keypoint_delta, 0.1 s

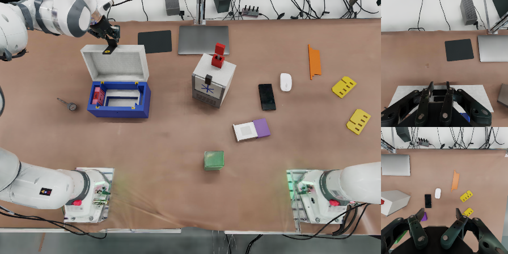R 570 484 587, -1 100 1, 100 1 1, 85. L -377 696 659, 0 97 25, 100 0 0, 37. Camera 933, -2 95 31, 100 2 0

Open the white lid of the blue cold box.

R500500500 L497526515464500497536500497
